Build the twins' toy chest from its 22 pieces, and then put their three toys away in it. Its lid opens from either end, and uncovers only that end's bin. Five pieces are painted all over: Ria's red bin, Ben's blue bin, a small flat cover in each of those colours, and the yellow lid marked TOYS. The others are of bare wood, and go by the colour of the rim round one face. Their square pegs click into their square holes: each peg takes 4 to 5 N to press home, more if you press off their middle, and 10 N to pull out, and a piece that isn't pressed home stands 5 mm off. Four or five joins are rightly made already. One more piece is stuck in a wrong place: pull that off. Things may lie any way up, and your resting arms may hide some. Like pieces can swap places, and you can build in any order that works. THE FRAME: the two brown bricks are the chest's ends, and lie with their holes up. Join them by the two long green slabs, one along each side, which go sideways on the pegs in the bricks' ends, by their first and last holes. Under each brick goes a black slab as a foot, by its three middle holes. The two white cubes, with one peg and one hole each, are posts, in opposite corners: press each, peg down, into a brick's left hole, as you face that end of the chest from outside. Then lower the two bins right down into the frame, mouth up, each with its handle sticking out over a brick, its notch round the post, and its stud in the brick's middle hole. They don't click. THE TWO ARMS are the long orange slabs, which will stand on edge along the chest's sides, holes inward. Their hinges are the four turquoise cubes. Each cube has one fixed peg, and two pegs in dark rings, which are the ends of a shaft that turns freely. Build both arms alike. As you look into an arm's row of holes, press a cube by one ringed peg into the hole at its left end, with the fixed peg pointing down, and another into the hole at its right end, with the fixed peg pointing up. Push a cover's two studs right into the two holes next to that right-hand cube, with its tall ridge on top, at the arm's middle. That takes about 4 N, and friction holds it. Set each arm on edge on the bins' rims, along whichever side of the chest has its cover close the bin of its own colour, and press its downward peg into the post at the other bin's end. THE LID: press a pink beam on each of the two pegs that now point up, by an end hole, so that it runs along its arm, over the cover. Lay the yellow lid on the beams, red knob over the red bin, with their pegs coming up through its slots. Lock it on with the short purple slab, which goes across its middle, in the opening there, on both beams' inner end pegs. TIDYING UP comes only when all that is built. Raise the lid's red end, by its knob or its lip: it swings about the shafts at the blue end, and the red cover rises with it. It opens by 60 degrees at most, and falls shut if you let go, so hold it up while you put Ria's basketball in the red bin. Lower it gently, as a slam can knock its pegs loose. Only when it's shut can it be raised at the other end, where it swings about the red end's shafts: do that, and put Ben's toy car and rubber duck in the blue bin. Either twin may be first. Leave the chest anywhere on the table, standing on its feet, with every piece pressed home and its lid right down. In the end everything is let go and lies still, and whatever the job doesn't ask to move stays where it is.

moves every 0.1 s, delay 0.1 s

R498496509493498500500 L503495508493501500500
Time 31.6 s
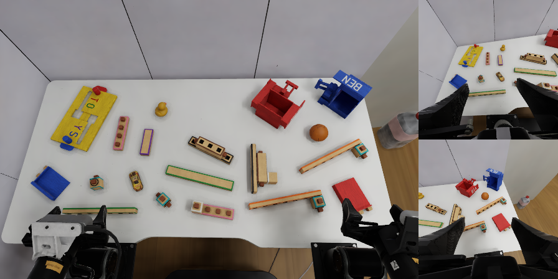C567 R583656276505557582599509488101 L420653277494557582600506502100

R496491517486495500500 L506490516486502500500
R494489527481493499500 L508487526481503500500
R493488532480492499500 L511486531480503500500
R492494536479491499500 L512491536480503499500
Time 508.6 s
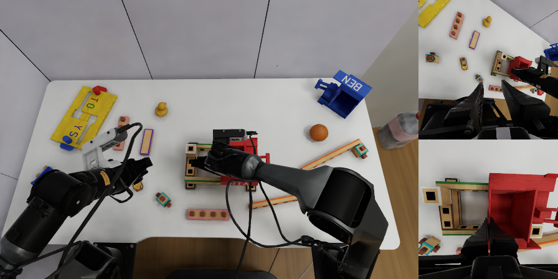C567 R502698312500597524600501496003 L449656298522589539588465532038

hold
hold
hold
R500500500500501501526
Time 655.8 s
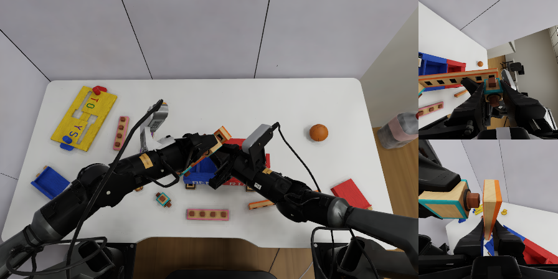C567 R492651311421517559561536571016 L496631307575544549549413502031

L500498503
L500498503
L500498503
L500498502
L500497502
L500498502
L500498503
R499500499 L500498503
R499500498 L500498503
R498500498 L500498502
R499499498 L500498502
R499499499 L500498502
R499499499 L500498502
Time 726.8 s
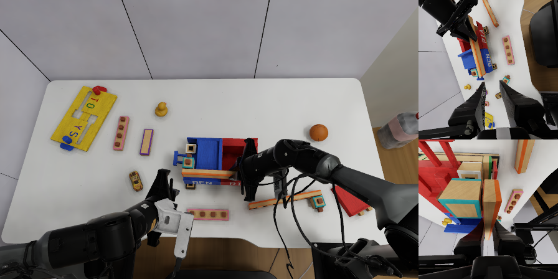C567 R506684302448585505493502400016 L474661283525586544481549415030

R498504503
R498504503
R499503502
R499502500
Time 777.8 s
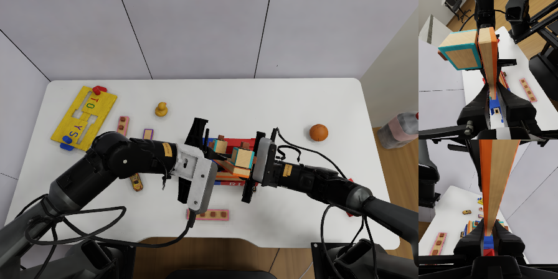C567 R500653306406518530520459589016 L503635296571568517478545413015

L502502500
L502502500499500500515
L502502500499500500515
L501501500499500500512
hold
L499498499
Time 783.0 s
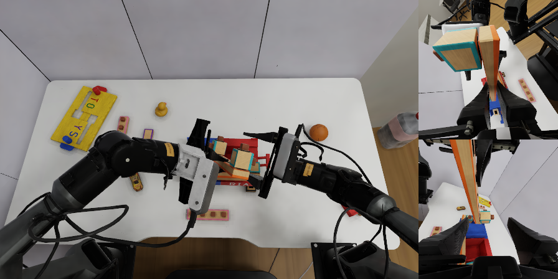C567 R513650310410518539528456585089 L504636295571569515476544413015

R529519529500516490500 L501500502
R531519530499517491500
R533519531498518491500
R532519529498517491500
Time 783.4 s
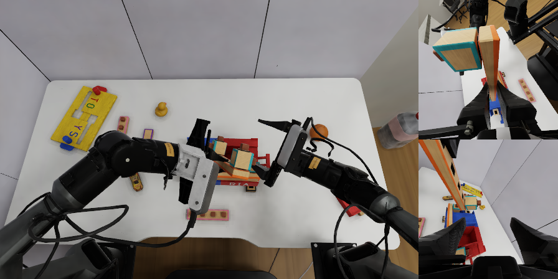C567 R521654319419524554539453579096 L504636295571569515476544413015

R535521528497517490500
R537521528497517489500
R535520526497516490500
R537521524496516490500
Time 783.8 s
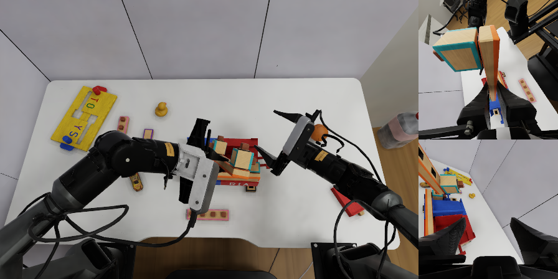C567 R532658328432531567548450572096 L504636295571569516477544413015

R540522522495517490500
R539522519494516490500
R541523517493516490500
R543524515492516490500
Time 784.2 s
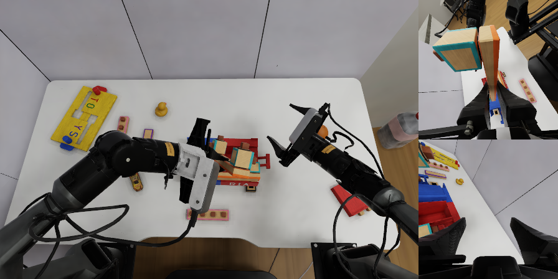C567 R543662335448538576555447565096 L504636295571568516477544413015

R541523513493515490500
R542523510492515490500
R543524507491515490500
R541523505490514491500
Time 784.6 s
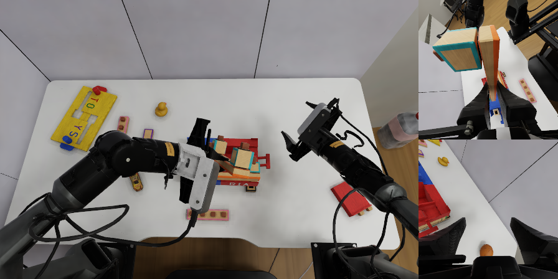C567 R556667339464547581560445558096 L504636295571568516477544413015

R542525502489514491500
R544526499488514491500
R541525497489513492500
R541526494487513492500
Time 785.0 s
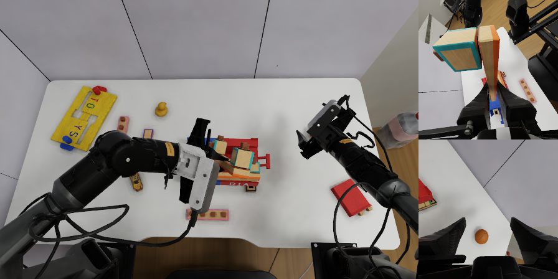C567 R569672340480556581564445554096 L504636295571568516477544413015

R542526491486514492500
R539525490487513493500
R538526486486513494500
R538527483484512495500
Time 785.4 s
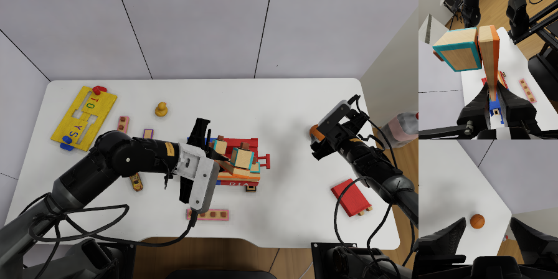C567 R581678338496565576568446550097 L504636295571568516477544413015

R534524482485511495500
R534525478484511496500
R534526475482512497500
R529524476484510498500
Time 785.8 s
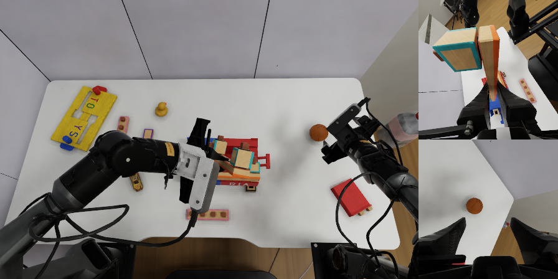C567 R592684334508575566572450548097 L504636295571568516477544413015

R527525472482510499500
R526526468481510500500
R521522471483509501500
R519523467481509502500
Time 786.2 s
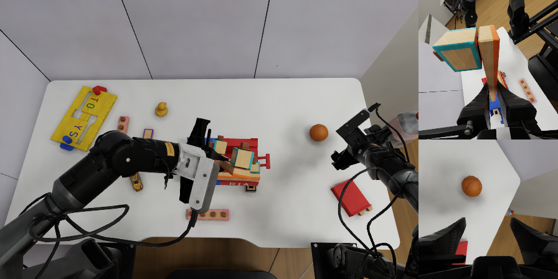C567 R601689326516584552577456547097 L504636295571568516477544413015

R518523463480509504500
R514520468483507504500
R509520464481507506500
R507520460480508508500
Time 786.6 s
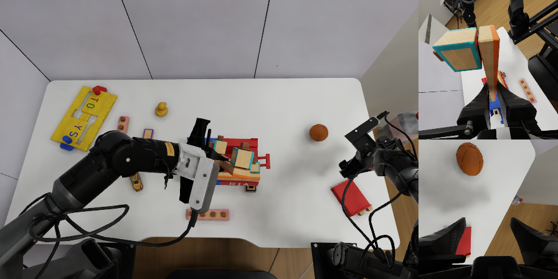C567 R607694317518591537582466545097 L504636295571568516477544413015

R504521454477509512500
R499519454478508513500
R496514465483505511500
R492511470486504511500
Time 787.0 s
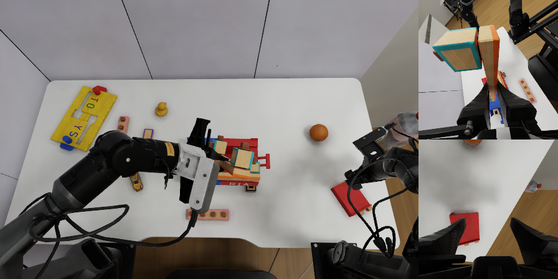C567 R609699306511598517589482541097 L504636295571568516477544413015

R491509473487503512500
R490508474488503512500
R489507476489502511500
R489506479490502510500
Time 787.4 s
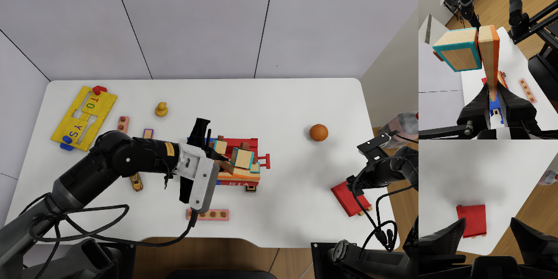C567 R608700300503600508592495538097 L504636295571568516477544413015

R489505481492501509500
R490504483492501509500
R489503484493501509500
R489503484492501509500
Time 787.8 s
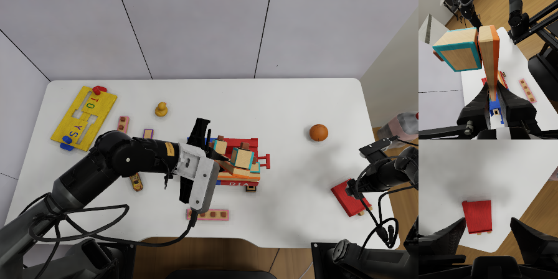C567 R607701296496600502594503535097 L504636295571568516477544413015

R490503485493500508500
R491503488494499506500
R493503490495499505500
R494502491496499504500
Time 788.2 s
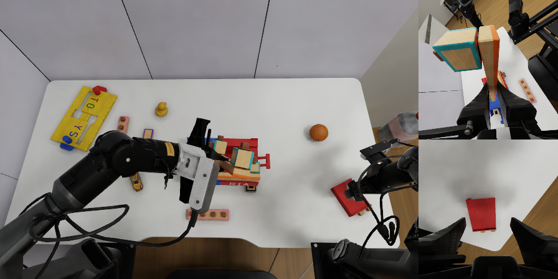C567 R606701294491600499594508534097 L504636295571568516477544413015

R494502491496499504500
R494502492496499503500
R494502492496499503500
R494502492496499503500
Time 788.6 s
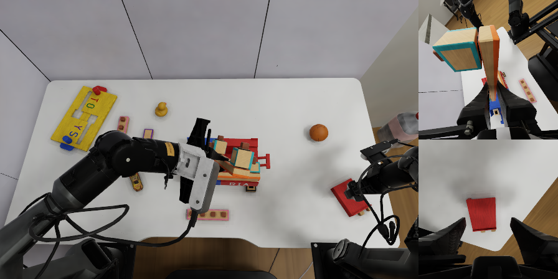C567 R606701294491600499594509534097 L504636295571568516477544413015

R494502492496499503500
R494502492496499503500
R494502492496499503500
R495502493497499503500
R496502495
R498502497
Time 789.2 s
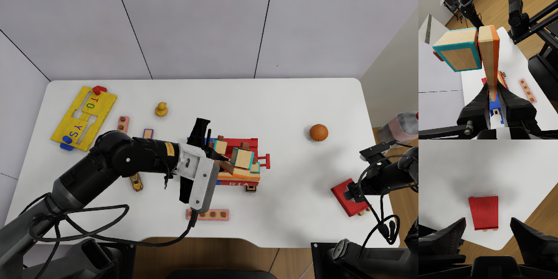C567 R605701293489599497593511534097 L504636295571568516477544413015

R498502498
R498501497
R499501498
R499501498
R498501498
R498501498
R498501498
R499501498
R499501498
R499501498
R499501498
R499501498
R496509496499495500500
R494516494499491500500
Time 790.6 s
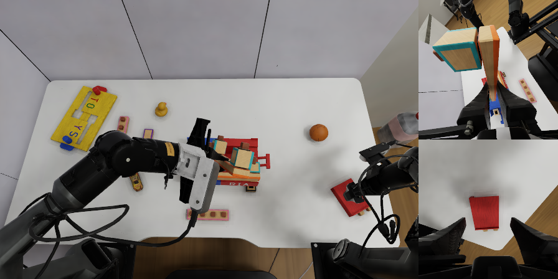C567 R604701292488599496593512535097 L504636295571568516477544413015

R494516495500491500500
R497515498501493499500
R499514501502496499500
R499514502
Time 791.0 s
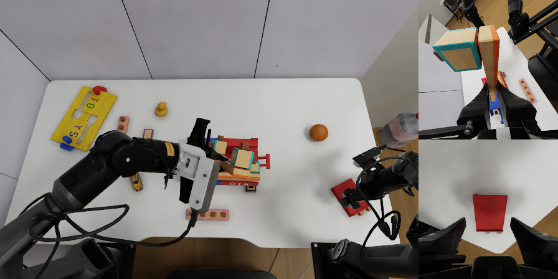C567 R603706290487599493590515541097 L504636295571568516477544413015

R499512502
R500511502
R500510502
R500509501
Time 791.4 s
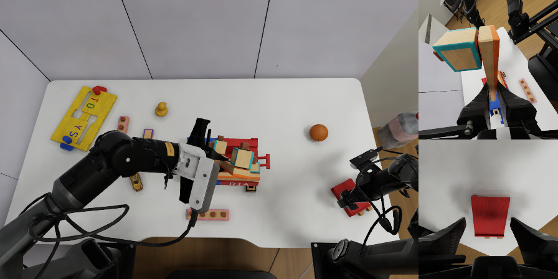C567 R602709290487599493590515542097 L504636295571568516477544413015

R500508501
R499507501
R500504502
R500503502
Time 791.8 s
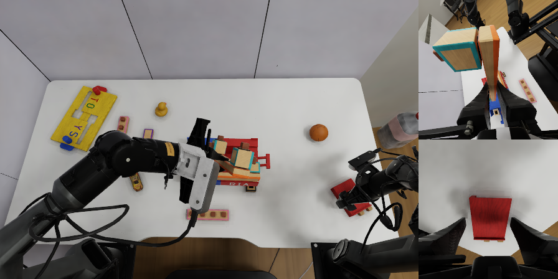C567 R602711290487599493590515542097 L504636295571568516477544413015

R500502501501500499460
R500502502501500499460
R500501502501500499460
R500501501501500499460
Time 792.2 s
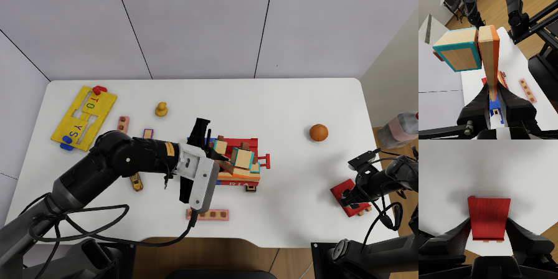C567 R602712290487599493590515542072 L504636295571568516477544413015

R500501501501500499460
R500502501501500499460
R500502501
R500501502
R500501502
R500501501
hold
R500502501
R500502501
hold
R500501502
R500501502
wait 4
R499486502501499499490 L492508504503501504490
R498471504501498499490 L485517508505502509490
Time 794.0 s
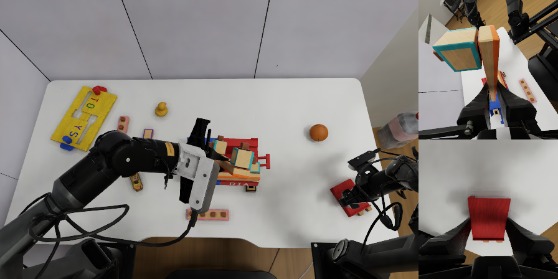C567 R602712290487599494590514542072 L504636296571568516477544413015

R499471503 L485517507505503509490
R496468508502496501490 L480522508505503512490
R493465514504494501490 L476525508505504514490
R491460519505493502490 L471529510505504516490
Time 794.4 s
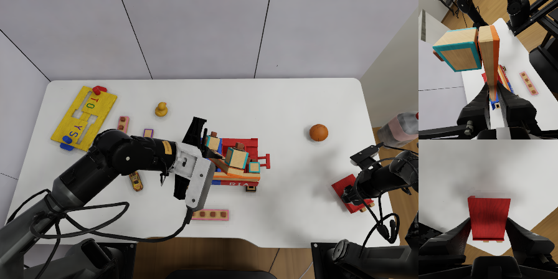C567 R601704292488599496589513544072 L500640298566573519472547416015

R493469515504494502490 L478523507503504513490
R490470517505495503490 L476523506503504513490
R487468520506495503490 L472524507503503514490
R485463524507495504490 L466528509504503517490
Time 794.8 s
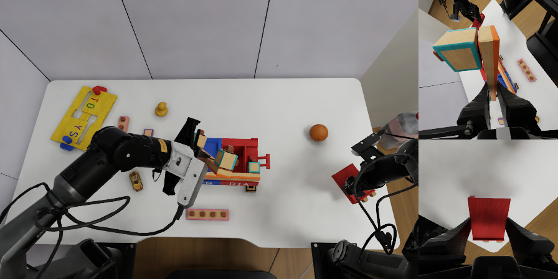C567 R598695298486599500586512550072 L493646301556580520464546419015

R489471518506496503490 L473521506502503513490
R487471518506496503490 L471521505502503513490
R484468519507496504490 L467523506501503515490
R481463524508496505490 L461527507502504517490
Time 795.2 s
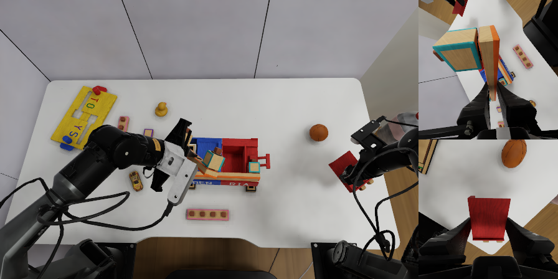C567 R594687305482598506583512555072 L484652304546586522457543421015

R486470517507497504490 L470521504501503514490
R485471517507497503490 L468520503500503514490
R483468519508497504490 L464521503500502515490
R480463524510497504490 L457525504500502517490
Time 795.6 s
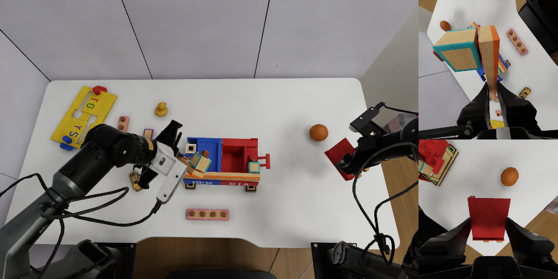C567 R589679311477597512580511559072 L474658307534591523450539423015

R485471518508498504490 L467520501499502513490
R484470518508498504490 L466518500499502513490
R482468519509498504490 L462519500499502514490
R479463523510498505490 L455522500499501516490
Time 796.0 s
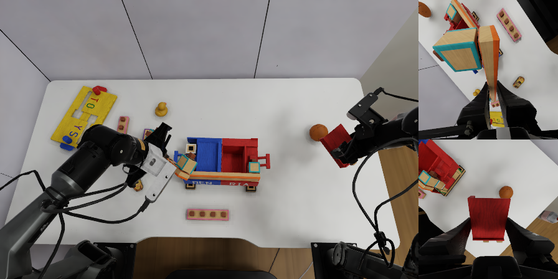C567 R583671318473594520578509562072 L464664308523595523445532423015

R484470517508499504490 L465516498499501513490
R483469516508499505490 L465515497499501512490
R480467516509498505490 L461515497499500512490
R476462519510498506490 L454518497499499514490
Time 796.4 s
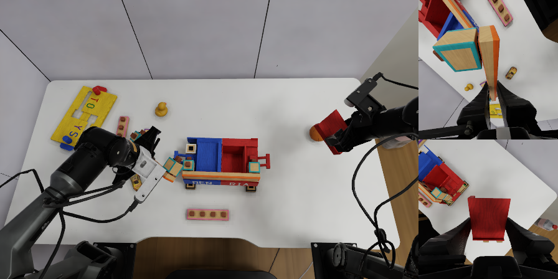C567 R578663325468591528576507564072 L453669308511597522442524422015

R482469514508498505490 L465513498500500511490
R480468512508498505490 L466512499502500511490
R477466512508498506490 L463513500503499511490
R473461515509497507490 L457516500504498512490
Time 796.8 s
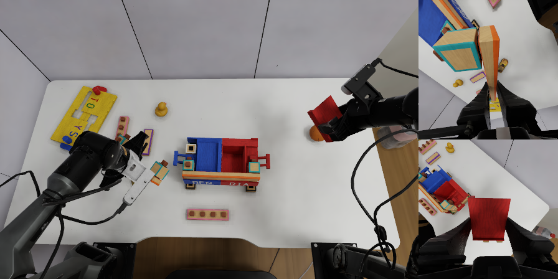C567 R571655330462586534575506566072 L442674308500598522442517421015

R480469510507498506490 L466512500503499509490
R478469508507498507490 L470511502506498507490
R475468508507497507490 L471511504510497506490
R470462510508497508490 L468513505512496507490
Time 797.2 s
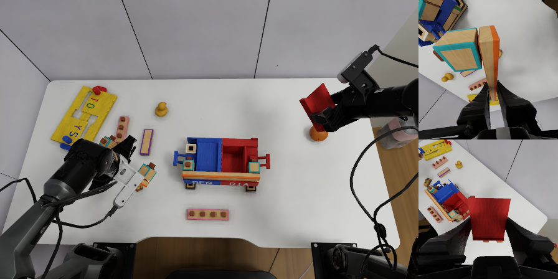C567 R563647334456581539572507569072 L432679308491596526443516419015

R478469507506498507490 L475509504509497506490
R477470504505497507490 L485505507510498502490
R474469503505496508490 L493502509512498499490
R468464503506495509490 L496501511515498498490
